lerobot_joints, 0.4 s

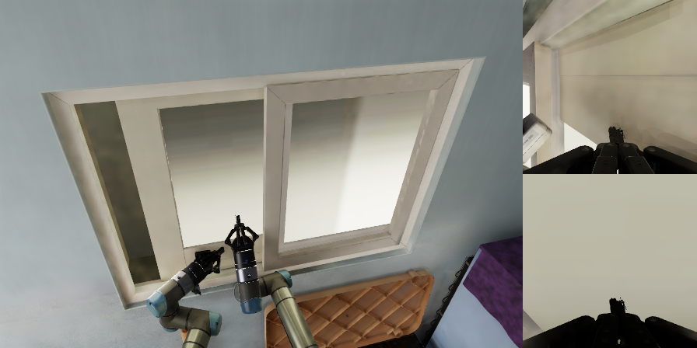R joints 97 -48 43 -219 -96 -4, 786 -117 888, 74 0 68, 0 100 0, 1. L joints 64 -56 57 -181 -117 0, 788 -44 739, 61 -79 0, 79 61 0, 0. Camera -128 26 1750, 79 -20 -58, -24 -97 0
{"right_j1.pos": 96.7, "right_j2.pos": -47.6, "right_j3.pos": 43.4, "right_j4.pos": -219.0, "right_j5.pos": -95.5, "right_j6.pos": -3.9, "right_grip.pos": 1, "left_j1.pos": 64.2, "left_j2.pos": -56.0, "left_j3.pos": 56.5, "left_j4.pos": -181.1, "left_j5.pos": -117.1, "left_j6.pos": 0.4, "left_grip.pos": 0}

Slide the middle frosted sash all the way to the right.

{"right_j1.pos": 98.0, "right_j2.pos": -46.6, "right_j3.pos": 42.1, "right_j4.pos": -218.5, "right_j5.pos": -96.5, "right_j6.pos": -4.8, "right_grip.pos": 0, "left_j1.pos": 65.6, "left_j2.pos": -56.5, "left_j3.pos": 57.7, "left_j4.pos": -181.6, "left_j5.pos": -118.1, "left_j6.pos": 0.5, "left_grip.pos": 0}
